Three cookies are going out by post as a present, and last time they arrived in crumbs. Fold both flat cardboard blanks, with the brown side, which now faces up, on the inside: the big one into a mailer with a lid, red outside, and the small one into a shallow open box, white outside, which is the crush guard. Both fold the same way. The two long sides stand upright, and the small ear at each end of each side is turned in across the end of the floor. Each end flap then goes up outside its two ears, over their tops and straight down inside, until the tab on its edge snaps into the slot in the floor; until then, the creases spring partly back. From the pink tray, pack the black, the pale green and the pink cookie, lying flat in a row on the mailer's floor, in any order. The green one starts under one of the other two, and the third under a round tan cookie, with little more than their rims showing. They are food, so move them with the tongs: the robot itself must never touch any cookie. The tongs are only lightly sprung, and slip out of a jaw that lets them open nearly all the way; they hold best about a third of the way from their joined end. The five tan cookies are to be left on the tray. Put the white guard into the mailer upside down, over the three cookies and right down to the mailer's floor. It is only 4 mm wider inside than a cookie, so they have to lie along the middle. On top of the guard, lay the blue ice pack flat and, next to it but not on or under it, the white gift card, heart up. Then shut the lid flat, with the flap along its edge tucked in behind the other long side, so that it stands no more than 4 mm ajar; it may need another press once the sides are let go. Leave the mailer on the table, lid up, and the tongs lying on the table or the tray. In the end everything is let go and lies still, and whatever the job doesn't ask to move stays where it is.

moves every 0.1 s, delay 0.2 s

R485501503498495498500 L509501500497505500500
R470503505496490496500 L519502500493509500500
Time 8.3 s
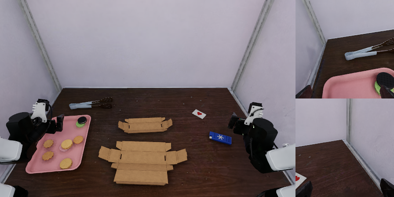C540 R609633378531514594595498469095 L392637386497524597599515499094

R460503508494487495500 L526501500491512500500
R453501509494485493500 L531495501492516501500
R453497510495485493500 L532492503493517501500
R453493510497485493500 L531494503492517501500
R453493508497485493500 L533497502491518501500
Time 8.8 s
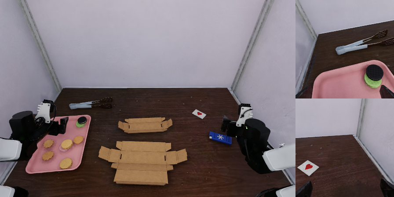C540 R598637379519520596598492482095 L398640384506534594598514489094

R452493506497485492500 L534496501490518501500
R451493505496485492500 L533494501491518501500
R451493502496485492500 L533494500491518500500
R451493500496485492500 L533494499491518500500
R452493498497485492500 L532495498491518500500
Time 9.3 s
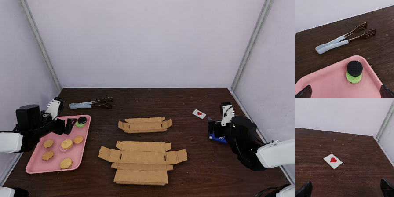C540 R580636380501525597599483503095 L409641385521546586595512470094

R452491495498485492500 L533496498491518500493
R452490493498485491500 L533498498490518500493
R452490492498485491500 L533500498489518500495
R453490489499485492500 L533500497489518500485
R454490487499485492500 L533499496489519499485
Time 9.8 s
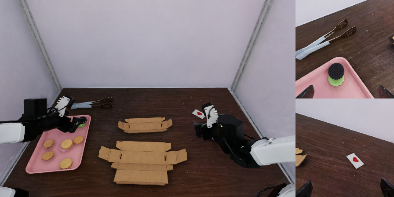C540 R560637376483532593593474526095 L420641384537557574587507451088

R456491485499485492500 L532499495490518499490
R456491482499485491500 L533499495489519499484
R456490480500484492500 L533499495489519499484
R458491478500485492500 L533498495489518498490
R460492476500485492500 L533498494489518498484
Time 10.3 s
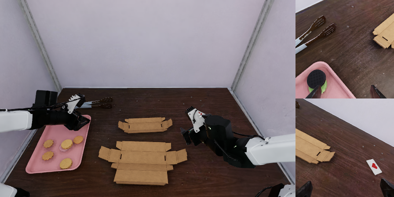C540 R545636370470537588584466543095 L429642384547565560578501437063

R460491474500484492500 L533498492489518498485
R463492474501485492500 L532497492489518498490
R465493471501485492500 L532497492489518498483
R466494468501484492500 L532498491488519497483
R468494468501485493500 L531498491488518497489
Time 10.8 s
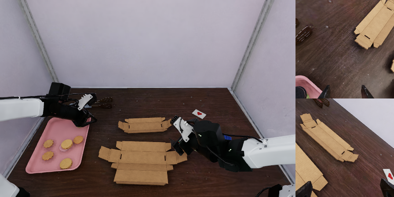C540 R531636359457543579569459560095 L440644384556572542565493425040

R470495467502485493500 L532499489487518497500
R471496465502484493500 L532499487487518497500
R473496466503485494500 L531498487488518497500
R476498464503484494500 L530499485487518497500
R477499462503484494500 L529500484487518497500
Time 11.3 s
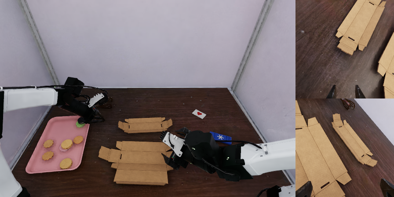C540 R521639345446549569550453573095 L450645383560577521551483416026

R480500463503485494500 L528499484487517496500
R483503460503484493500 L528501482486518496500
R486506460503484493500 L528501481485518496500
R488507461503485493500 L527501481486517496500
R492510460503484493500 L526503478485517496500
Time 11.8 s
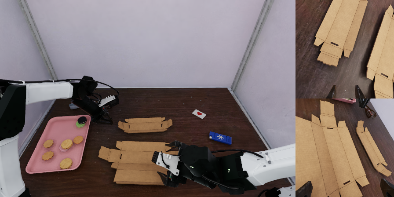C540 R514641330438553558530448580095 L460648381562579500535473411026

R496514458504484492500 L524503475484517496500
R499517461504485492500 L522502476484516496500
R501513473503489493500 L522504475483517496500
R502508488502495496500 L521505473483517496500
R502503498 L519503474484516496500
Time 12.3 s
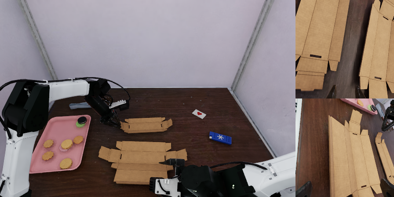C540 R511645314431556546508443582095 L469653378559578479519462410026

R501502499 L516501474486513496500
R501502499 L513497477487510496500
R501502499 L512494480489507496500
R501502499 L512494484490505495500
R501502499 L510495484491504496500
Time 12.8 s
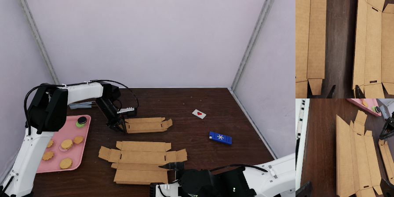C540 R511646312431557545505442582095 L475659373553575461504452413026

L510495486491504496500
L510494487492504496500
L510494488492503496500
L508493487492502496500
L507491489492501496500
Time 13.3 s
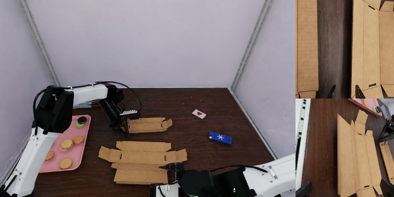C540 R511646312431557544504442581095 L477661371551574456500448414026

L505490491493501496500
L505489493494500495500
L504490492494500496500
L504490492494500496500
L503491493495500496500
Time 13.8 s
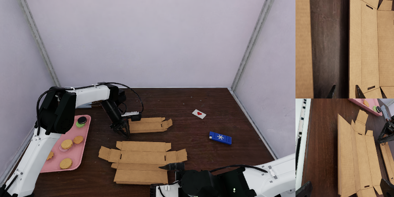C540 R511646312431557544504442581095 L479661369550573453498447415026

L503493495496500497500
L502496497497500498500
hold
hold
hold
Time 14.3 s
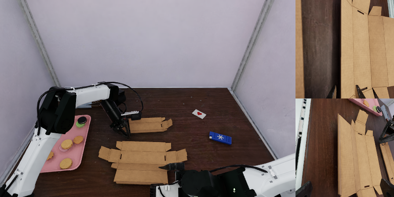C540 R511646312431557544504442581095 L480658367552569450496443418026

hold
L499502501
L499502501
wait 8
L500500503
L500498505
L500498505
L499496504
L498502497
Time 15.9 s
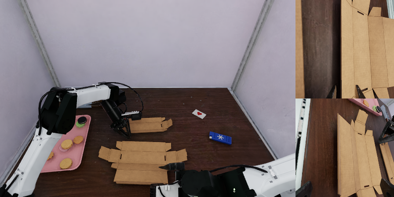C540 R511646312431557545504442581095 L480659368553568449496442418026

L497508492
L497514488
L498516486
L502504488503500499500
L503496490505500499500
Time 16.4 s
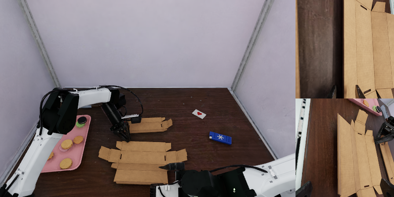C540 R511646312431557545504442581095 L479664365552567447497439421026

L502495492504500501500
L502495494503500501500
L502496498503500502485
L500496501503499502485
L500493500503499502478
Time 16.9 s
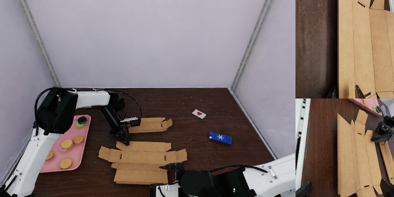C540 R511646312431557545504442581095 L479665363554566448496441420024

L500491499503500502487
L500491498504501502491
L498500501506501504500
L497498499513501503500
L496496499521500503500
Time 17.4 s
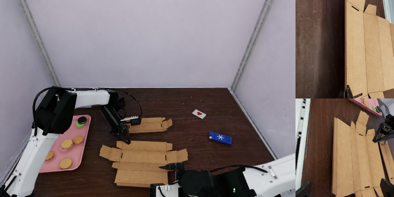C540 R511646312431557545504442581095 L480662362555564447496439421002

L496495498527500503498
L500494503532500503498
L502494508533499502498
L502495510532498502498
R501505503 L501495510531497502498
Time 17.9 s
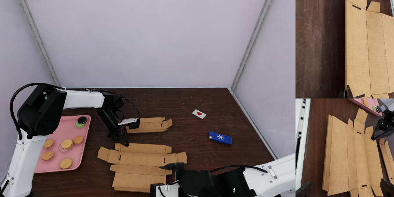C540 R511646312431557545504442581095 L479661358555573459495454411002

R502509506 L501496511530496502498
R502508506 L500496511523496502498
R500507507 L500498511522495502498
R498503508499499502500 L500499511521495502498
R498504508499499503500 L499500508521495502498
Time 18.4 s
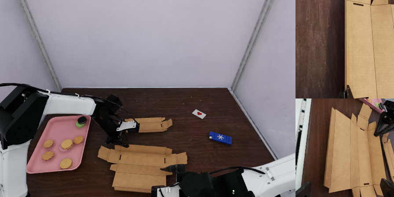C540 R513650312433559545502441581095 L479660356556581479493480402002

R498503505499498502500 L498498510518495503498
R497502504499498503500 L498498511513495503498
R497502504499498503500 L497499511509495503498
R497503506498499503500 L496499510507495503498
R498504506498499502500 L495499508506495503498
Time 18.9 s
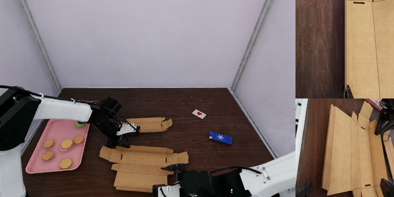C540 R513652314433559545502441581095 L481660356557582491493494400002

R497501504498499503500 L495499507506495504498
R496498503499499503500 L495499507505495504498
R496497501499498503500 L495499507504496504498
R496497501499499503500 L495501506502497503498
R496497501499499503500 L496502503
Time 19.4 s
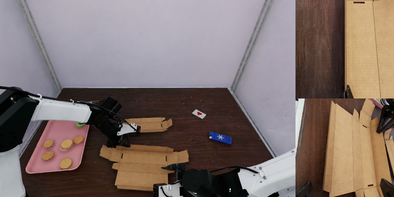C540 R514654316433559545502441581095 L481659357557582495495498400002

R497498502 L497502501
R497498501 L497502501
R498498501 L497502501
L497502501
L497502500
